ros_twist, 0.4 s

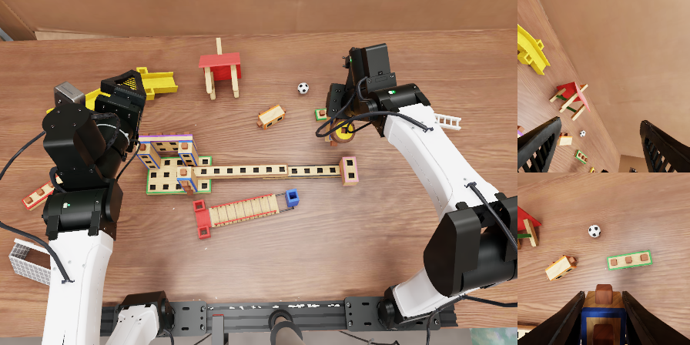R 445 -148 163, 53 16 -84, -4 -98 -21, 31. L 377 250 324, 94 -11 -32, 26 -37 89, 74. Camera 27 32 872, 34 0 -94, -2 -100 -1

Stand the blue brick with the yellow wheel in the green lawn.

right_twist: {linear: {x: 0.043, y: 0.247, z: 0.118}, angular: {x: 1.09, y: -0.32, z: -0.35}}
right_gripper: {position: 0.000}
left_twist: {linear: {x: 0.005, y: -0.074, z: -0.009}, angular: {x: -0.55, y: -0.55, z: -0.10}}
left_gripper: {position: 0.076}
